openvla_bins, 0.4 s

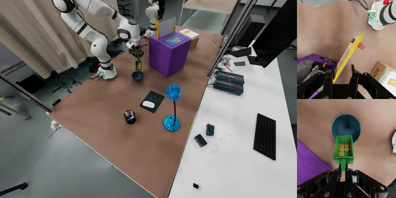R -104 -424 1123, 4 43 90, -100 -3 5, 13. L 143 -944 1256, 1 59 81, 51 -70 50, 45. Camera 861, -1 -59 -81

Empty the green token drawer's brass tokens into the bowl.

128 128 128 128 128 128 0 128 128 128 128 128 128 126
